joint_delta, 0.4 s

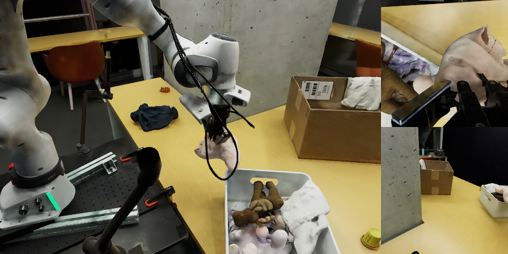R joints -26 9 9 -129 -2 137 -13, 507 -153 282, -2 1 -100, 4 100 1, 17. Camera 116 -721 803, 39 74 -55, 88 -47 0

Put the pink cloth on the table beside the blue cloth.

R539487529456489545563483
